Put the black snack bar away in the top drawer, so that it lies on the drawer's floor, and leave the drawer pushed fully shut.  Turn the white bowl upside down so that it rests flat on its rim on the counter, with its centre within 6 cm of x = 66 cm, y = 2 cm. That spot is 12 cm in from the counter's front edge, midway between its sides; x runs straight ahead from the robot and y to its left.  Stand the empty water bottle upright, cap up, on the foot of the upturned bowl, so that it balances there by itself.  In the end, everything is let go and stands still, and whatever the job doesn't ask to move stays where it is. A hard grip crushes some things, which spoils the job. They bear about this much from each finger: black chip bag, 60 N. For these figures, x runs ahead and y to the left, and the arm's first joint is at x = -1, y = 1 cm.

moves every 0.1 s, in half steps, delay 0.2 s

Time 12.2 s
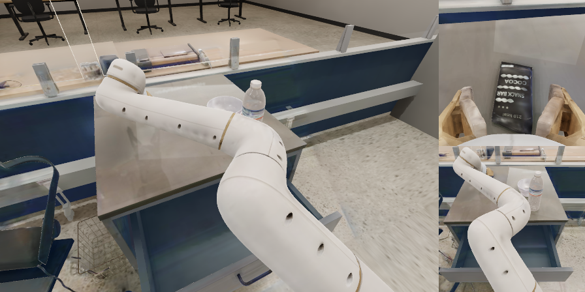C541 R428596425476558578404501470094e519571317

hold
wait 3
R500516507502506501500
R500532516502512501500
R497552521501510498500
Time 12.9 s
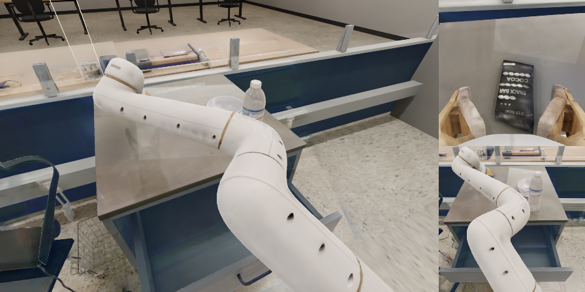C541 R428596424477558578404501472095e518572316

R493560524501506498500
R496548519
R500534516
R503514511502500501460
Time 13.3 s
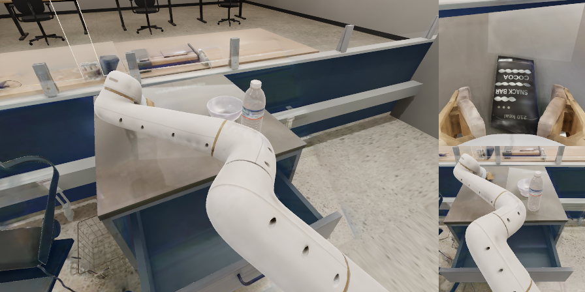C541 R427605428482557580403501477095e514577318

R503506506500500500460
R503506499498500499460
R500506500500502500460
R500506500500500500460
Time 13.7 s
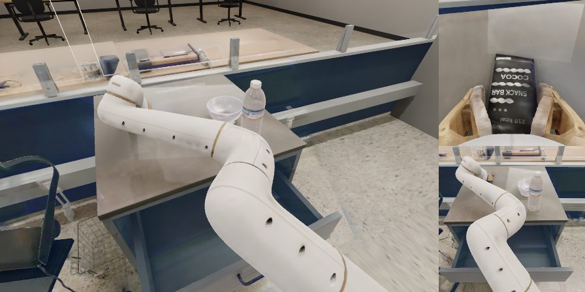C541 R427607430482557580403501477061e514579318

R500508500498500499460
R501506498498500499460
R500506500
R500506500
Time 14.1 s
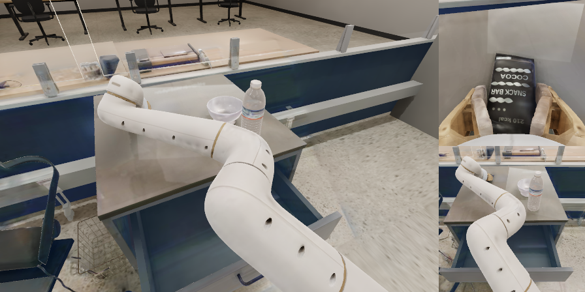C541 R427607430482557580403501477059e514579318

R501492494
R503478488
R504448477
R504420470
R502420476
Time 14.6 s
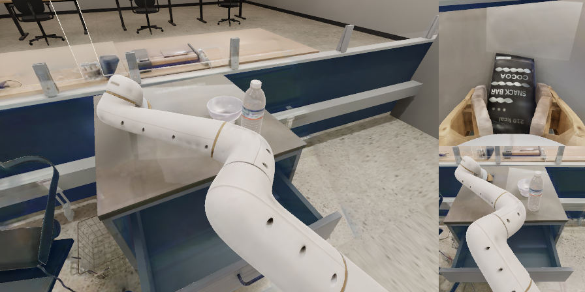C541 R428606428483558580403502478059e514577318

R502440485
R501464494
R501474498
R502480501
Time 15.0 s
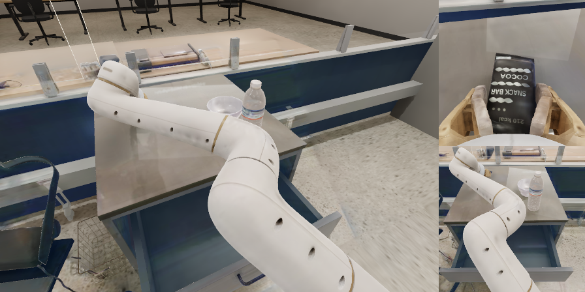C541 R428596424483558579403502477059e515573315

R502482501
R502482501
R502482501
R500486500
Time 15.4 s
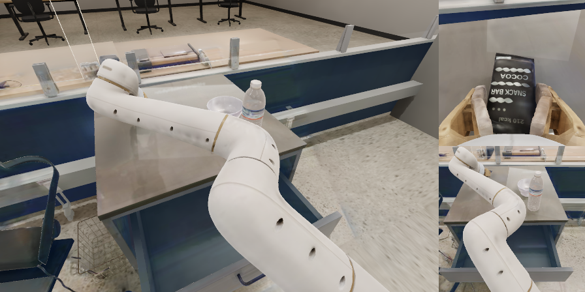C541 R428596424482558579403501477059e515572315

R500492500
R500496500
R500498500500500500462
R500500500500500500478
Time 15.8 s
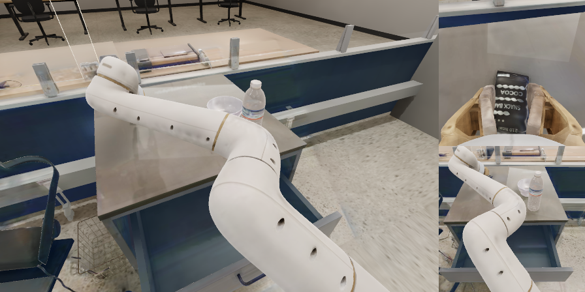C541 R429594424482557580403501477022e515572315

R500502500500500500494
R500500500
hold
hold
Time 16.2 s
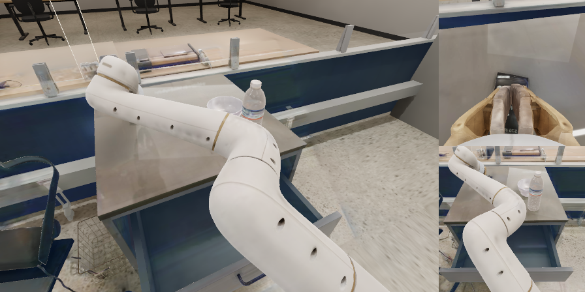C541 R429594424482557580403501477000e515572315

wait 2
R500504500500500500514
R498506499500502500510
R497512501500504500534
R495516501500506500527
R495522501500506500540
R493524500500506500533
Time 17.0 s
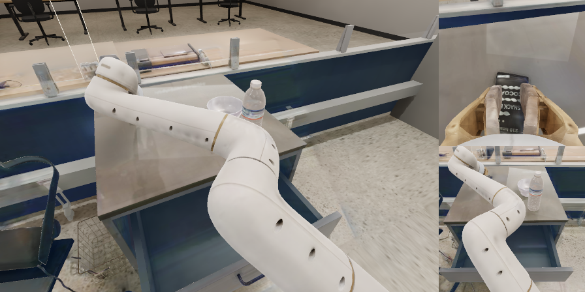C541 R429595424484557580402500480035e514573315

R496526500501504498540
R493526500501504498528
R496534502500502500518
R495542504500502500507
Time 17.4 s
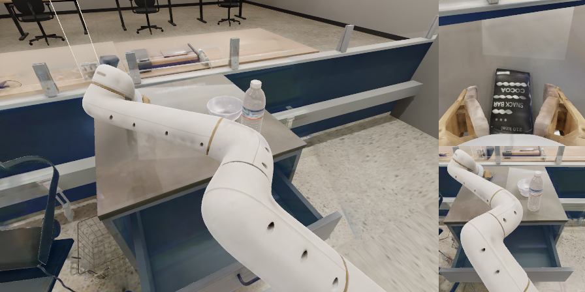C541 R428599424487557581401501484088e512575315

R501542505e506514513
R503536506
R503528506
R504516505
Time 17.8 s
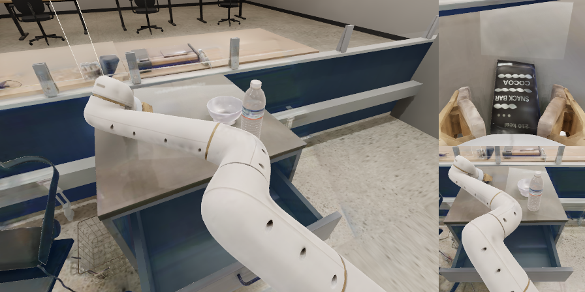C541 R426605424487557581401501484095e512577316

R501510503500500500460
R502508501500500500460
R500510500498500499460
R499512497498498499460
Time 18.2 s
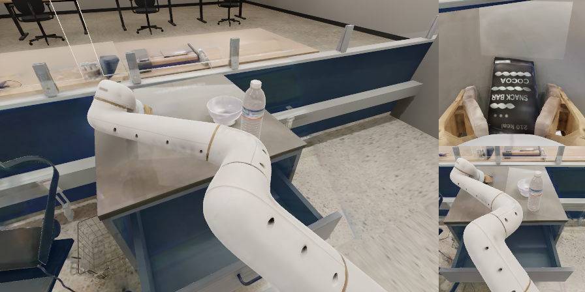C541 R427607425488556582401500485063e513577317

R498512499498500499460
R501512498498500499460
R498512499498500499460
R499512497
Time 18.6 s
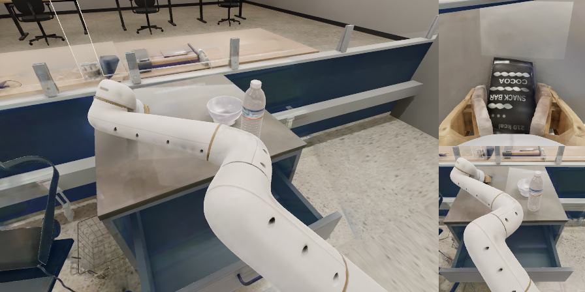C541 R427607425487556582401500485059e513577317

R499512497
R499510497
R499510497
R499510497
R499510497
R499510497
R499510497
R499510497
R499510497
R499510497
R499510497
R499510497
R499510497
R499510497
R500502496
R501494491
R503472483
R501450478
R501434478
R502430480
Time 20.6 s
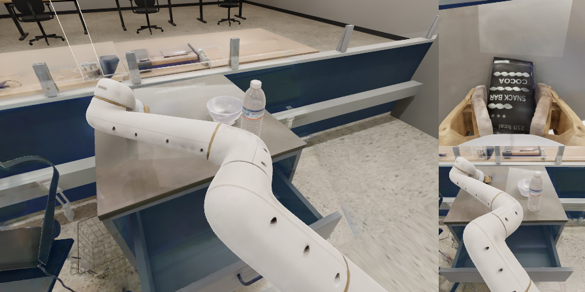C541 R428605422488558580401502485059e513575316

R503446488
R501460494
R501472498e507500504
R502478501e507502504
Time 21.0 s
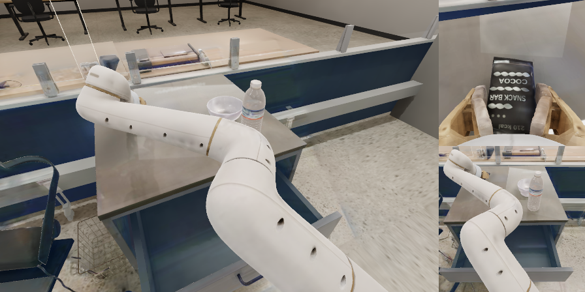C541 R428598419488558581401501484059e514572314

R505486503
R506488506
R504486505
R504486505
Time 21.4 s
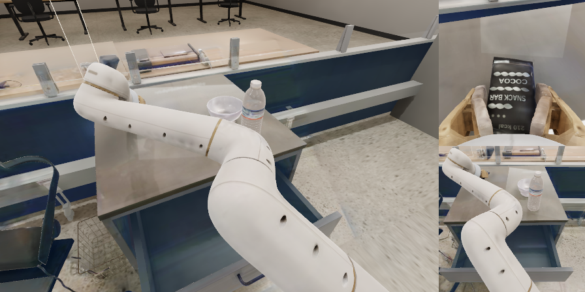C541 R427596419488558581401501484059e514572314

R503488502
R503490502
R502494501
hold
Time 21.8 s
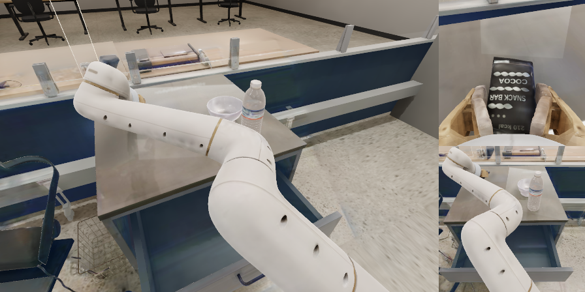C541 R428595419488557581401501484059e515572314

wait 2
R511492485500494500490
R521486471498486499490
R550466441498474496490
R570450418499466497490
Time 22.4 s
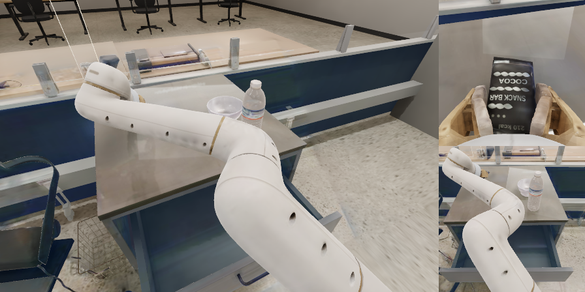C541 R428595417485558580402501481059e520568314

R587438405498460499490
R595440403498458496490
R598458402498456496490
R595472400498452496490
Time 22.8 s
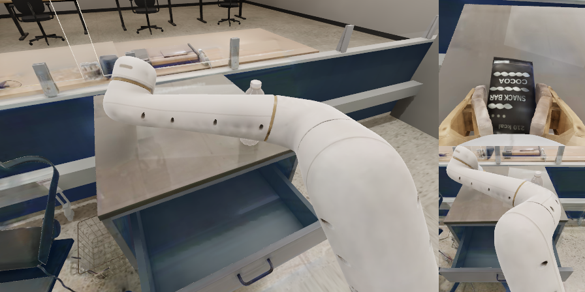C541 R439589399465560572411504454058e548550310

R600490403496450495490
R600502403496450495490
R602512404497450494490
R599514405497448494490
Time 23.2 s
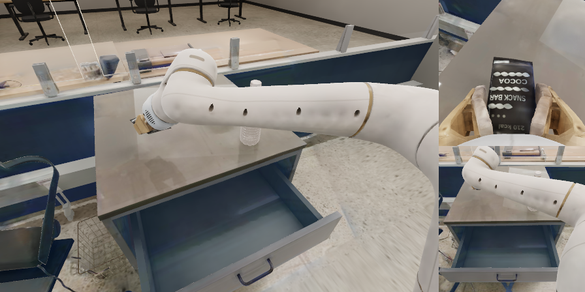C541 R457587373440565548441505419058e581540298

R598516406496450495490
R598520406496450495490
R596524405495450493490
R593526406495450493490
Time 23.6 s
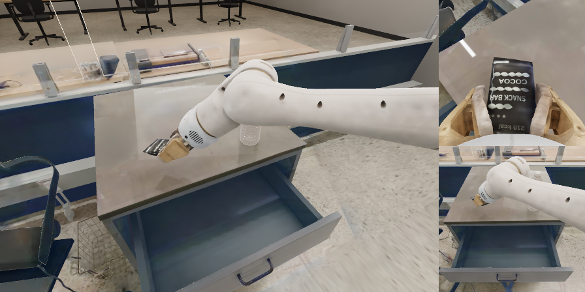C541 R472589352430568521475505403058e599538288

R584542419495456497490
R578558432493462500490
R567586451492470507490
R556604470490476513490
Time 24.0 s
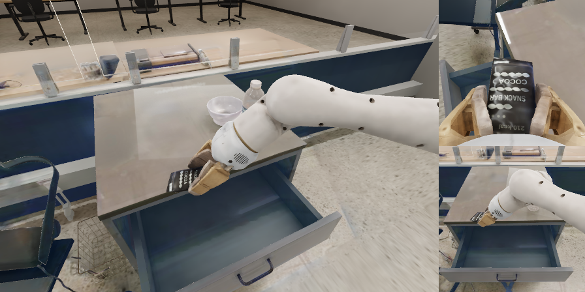C541 R489595332429570493514504401058e611539280

R546626488489484515490
R535636499488492516490
R523640500489494512490
R513638501491496508490
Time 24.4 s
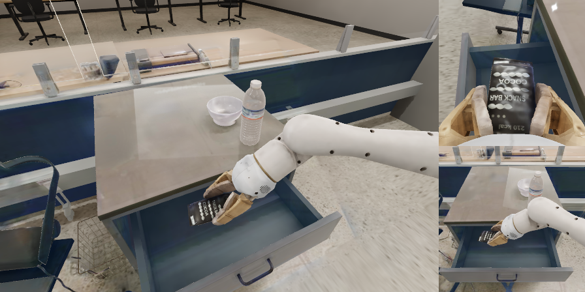C541 R498616326425563478531504405058e620548284

R498636499493496505490
R491634499494498503490
R488624497
R487614495e480552562
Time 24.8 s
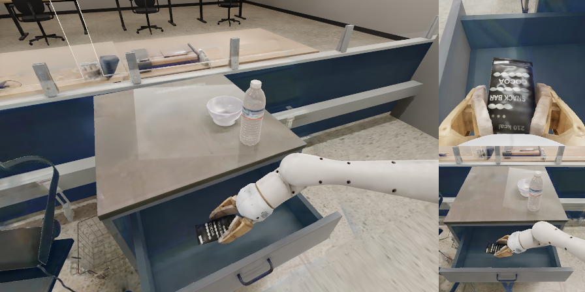C541 R499646328422558475533503406058e624563299

R491582492e481536545
R494556487
R496534491
R498524492
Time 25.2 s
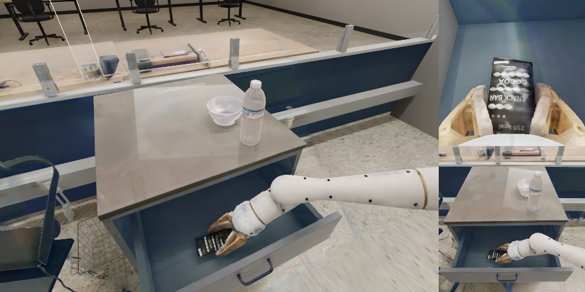C541 R498662329422557474533502406058e622572308

R500512493498498499527
R500508493498498499527
R499504495498500499522
R499504495498500499505
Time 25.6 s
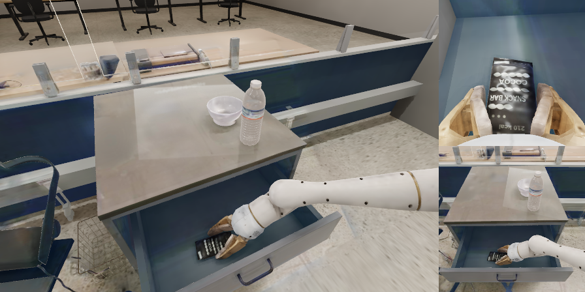C541 R498665329422557474533502406070e622574310

R500504493
R500504493
R500502496
hold
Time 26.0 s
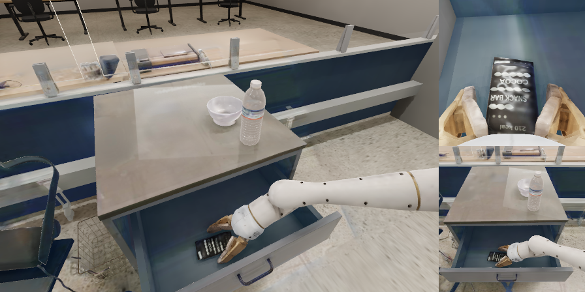C541 R498665328422557473533501406084e622573310

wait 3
R503480499
R504462500
R517424507503504499494
R529394510503510499494
R554382510504520493478
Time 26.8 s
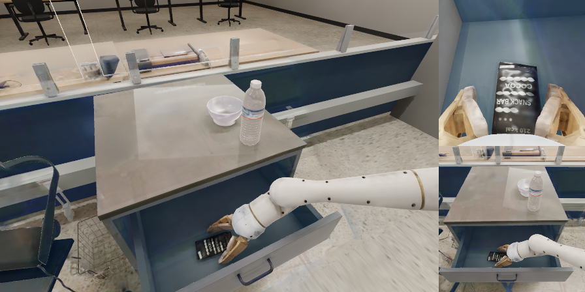C541 R499659327423557472533499406082e623568303

R572382507504528489481
R590404492507530488473
R603428481507530488481
R620460468504532486475
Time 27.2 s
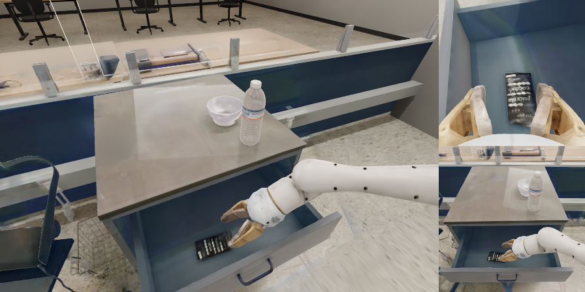C541 R512637326423562485517498402052e628553280

R628480458505534484483
R634490452505534484476
R635492451505536484483
R619512462503532488486
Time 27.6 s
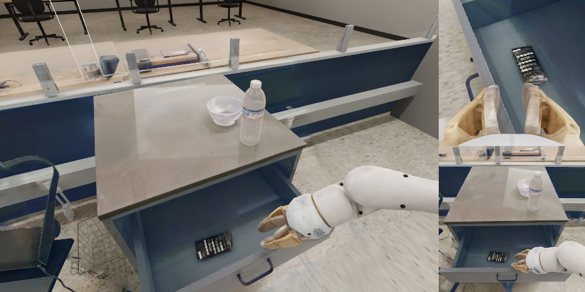C541 R532632318427568500498498400024e630541250

R601528473503526488493
R559564495501516494493
R524592511501508498500
R496576519
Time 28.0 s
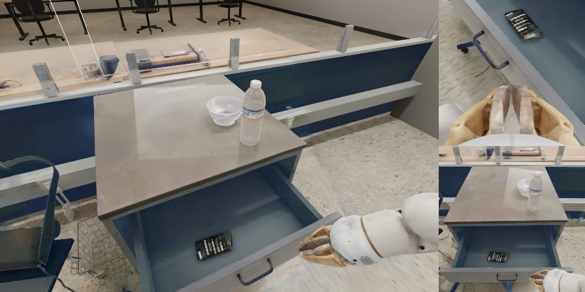C541 R554637311435574515479501402001e626536226

R484546528
R479522536
R476512537
R467504557
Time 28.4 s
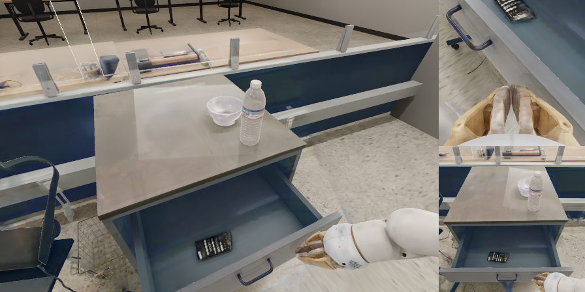C541 R555650315435575516477500403000e632540238

R460498578
R449492597
R444492602
R440492604
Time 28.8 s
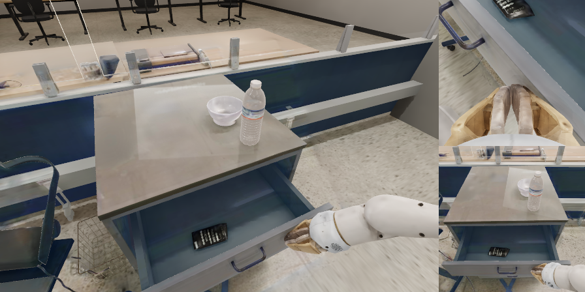C541 R550652327436575515477499403000e632542253

R440492604
R446494589
R454496575
R467498553
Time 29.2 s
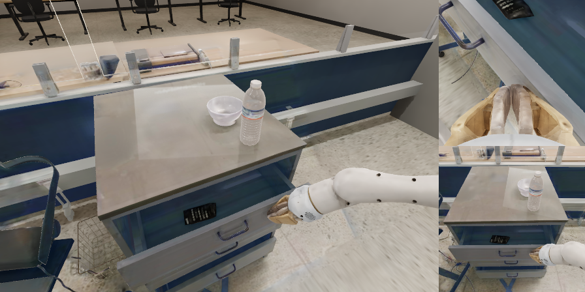C541 R541651347436575515477500403000e629545272

R475498539
R482498531
R485498530
R489496524
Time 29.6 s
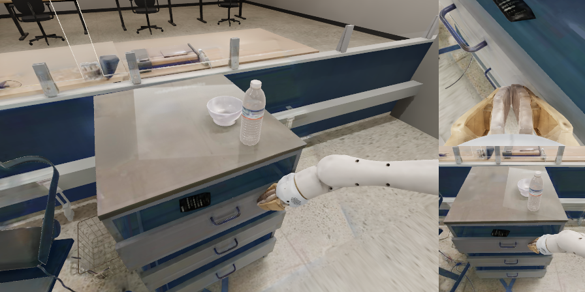C541 R535651357435575515477500403000e625547282

R490496517
R493494517
R493492517
R493490517
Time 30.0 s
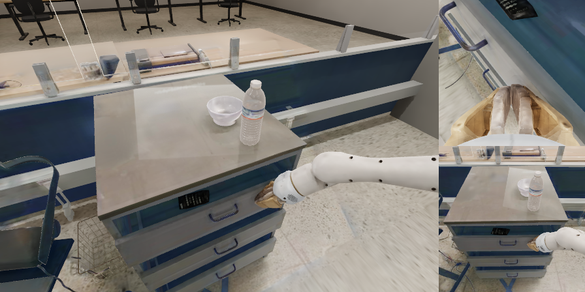C541 R534652358436575514478499402000e624548285

R493490517
R494490518
R494490518
R493488517
R493488517
R494488518
R494488518
R493488517
R493488517
R494488518
R501480503
R507470488
R525442473503506502514
R543426462502512504508
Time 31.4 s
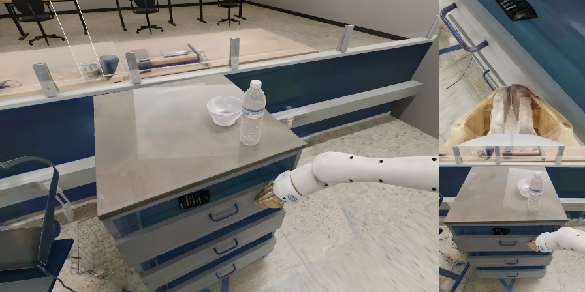C541 R534650357435574515478500403000e625547280

R552394486502526508515
R559376511501536510510
R554366526503536511519
R549368531504534514514
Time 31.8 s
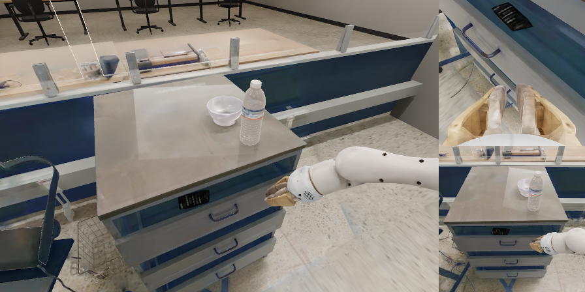C541 R541635353434572522465497406015e627541266

R542382547504530514515
R536394562503526511509
R519410583502520513507
R507420596504516514500
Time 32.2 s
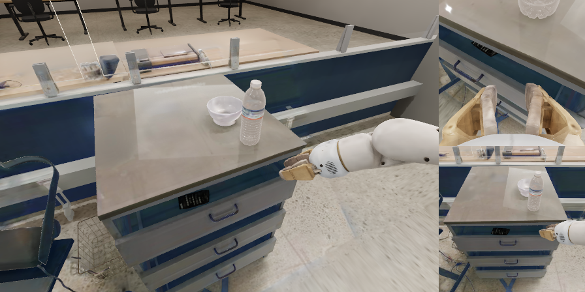C541 R551608362435565539443491418038e627536253

R495438613504512514500
R489446623502508513500
R474456621502506513500
R462462619502504513500
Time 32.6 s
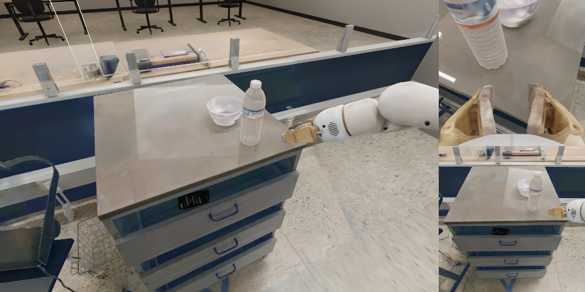C541 R552593384433558547435487425041e626538263

R442472609502502513500
R427478606503502511500
R406486598503502511500
R393490593503500511500
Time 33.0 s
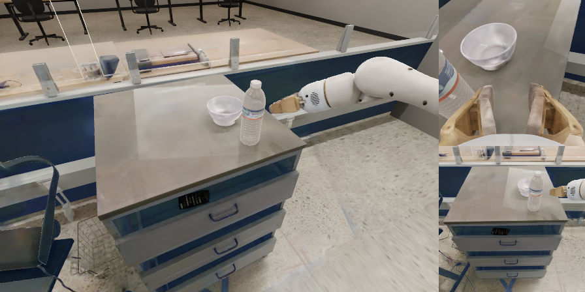C541 R543585407431551551434483427041e620544283

R395496578502498508500
R404498570502498508500
R431500548501498505500
R457502531501500503500
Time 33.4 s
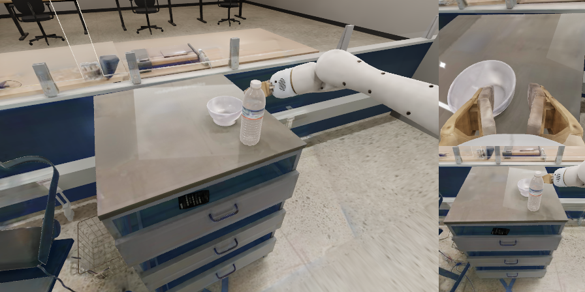C541 R526583423428546552434480427041e611549298

R484500516
R494498506
R500498504
R502496504
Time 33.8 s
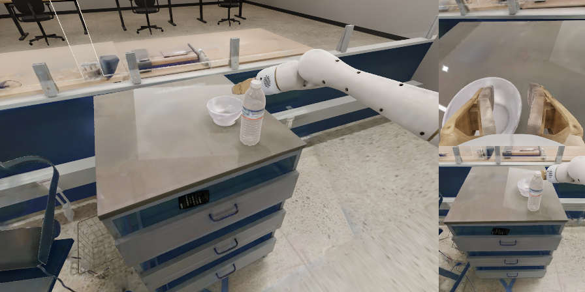C541 R519583428427544552435479427041e605552305

R502496504
R502496504
hold
hold
hold
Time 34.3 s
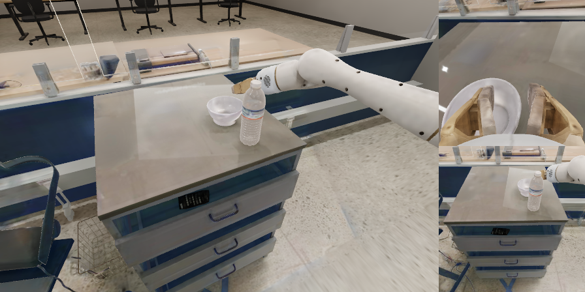C541 R519583428427544553435479427041e605552305

hold
R496508502
R495516504
R486534508
R481548510
R477554508
R479550509
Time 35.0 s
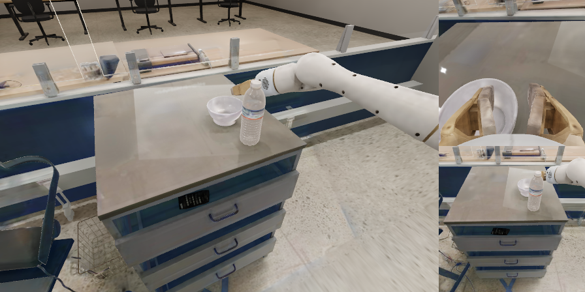C541 R518587430427543553434480427041e605553307

R484536504
R487526502
R493512500500498500460
R495506497500498500460
